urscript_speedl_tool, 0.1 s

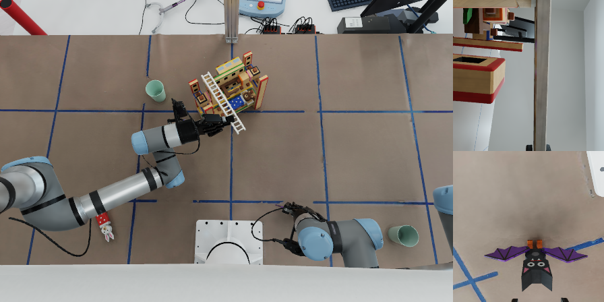R 242 970 29, 11 94 32, -94 -1 35, 46. L -5 815 305, 97 -2 25, -4 -100 7, 14. Camera 1103, -2 97 24, 100 2 0

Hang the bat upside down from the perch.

speedl(in_tool([0.000, 0.000, 0.000, 0.00, 0.00, 0.00]), a=5) # right
rq_move(118) # right
speedl(in_tool([0.072, 0.144, -0.019, -0.24, 0.00, -0.94]), a=5) # left
rq_move(213) # left
